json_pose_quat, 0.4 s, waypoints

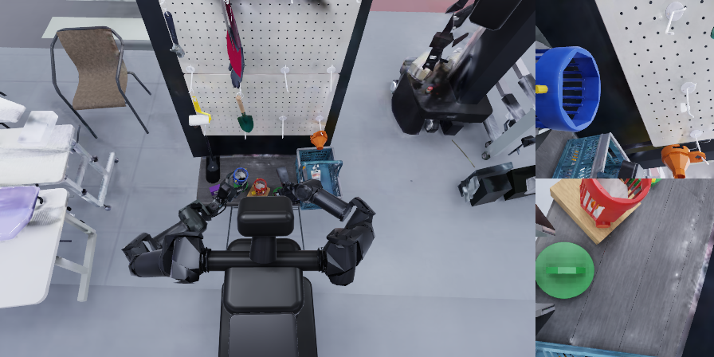R 453 -84 94, 42 15 -90, 35 -94 0, 62. L 457 125 246, 84 -52 -16, -54 -80 -26, 62. Camera -184 -17 1480, 46 1 -89, 0 -100 0
{"right": {"position": [0.453, -0.084, 0.094], "rotation": [0.040, -0.959, -0.171, -0.224], "gripper": 0.062}, "left": {"position": [0.457, 0.125, 0.246], "rotation": [0.092, 0.699, -0.305, 0.640], "gripper": 0.062}}

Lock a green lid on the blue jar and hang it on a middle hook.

{"right": {"position": [0.456, -0.082, 0.085], "rotation": [0.038, -0.961, -0.171, -0.215]}, "left": {"position": [0.457, 0.126, 0.246], "rotation": [0.088, 0.696, -0.309, 0.642], "gripper": 0.021}}
